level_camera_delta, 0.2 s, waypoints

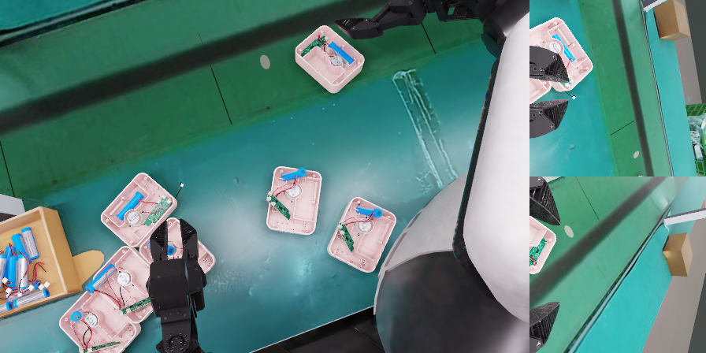R 142 780 480, -75 58 30, 37 0 93, 92. L -161 809 61, -19 59 79, 98 11 15, 20. Camera 943, 0 98 18, 100 0 0

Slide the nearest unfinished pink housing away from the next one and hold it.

L536508507499511499499
